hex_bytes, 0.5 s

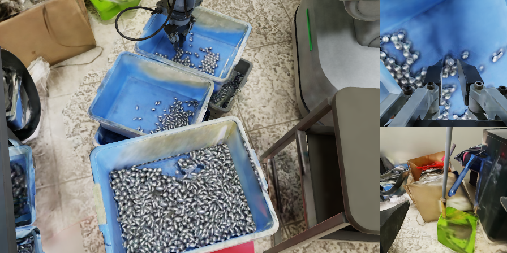R 19 598 1147, -94 28 -22, -22 2 97, 101. L -20 920 738, -6 100 6, 75 1 67, 17. Camera 1121, 2 89 46, 100 -2 0

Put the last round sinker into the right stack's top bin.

8008008008008008000007AE791641800800800D2B
